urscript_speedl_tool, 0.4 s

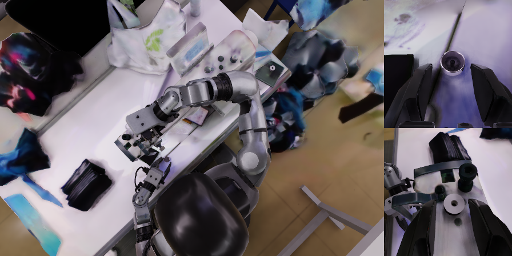R -149 540 17, -68 55 -50, -56 6 83, 30. L -108 780 -86, 44 51 74, 86 0 -51, 38. Camera 792, 0 100 7, 100 0 0

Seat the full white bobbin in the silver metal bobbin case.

speedl(in_tool([-0.003, 0.001, 0.002, 0.00, 0.02, 0.02]), a=5) # right
rq_move(161) # right
speedl(in_tool([-0.001, 0.000, 0.001, 0.00, 0.00, 0.00]), a=5) # left
rq_move(134) # left
